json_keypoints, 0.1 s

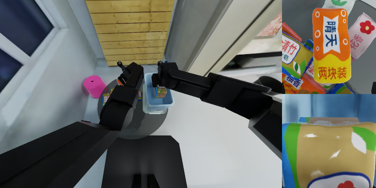R 545 -89 245, 19 4 -98, 9 -100 -2, 58. L 660 133 169, 31 33 -89, 74 -67 1, 90. Base. Camera 218 24 698, 51 0 -86, 0 -100 0
{"right": {"points": [521.8, -93.0, 362.7, 541.5, -49.9, 245.8, 548.2, -127.5, 244.3]}, "left": {"points": [622.8, 93.6, 276.0, 700.5, 95.8, 169.3, 619.3, 169.8, 168.3]}, "base": [0.0, 0.0, 0.000]}

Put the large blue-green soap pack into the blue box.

{"right": {"points": [519.9, -99.8, 362.1, 541.6, -69.3, 244.5, 545.6, -127.4, 244.5]}, "left": {"points": [626.8, 92.5, 276.0, 705.4, 96.1, 170.2, 624.5, 170.2, 169.4]}, "base": [0.0, 0.0, -0.001]}
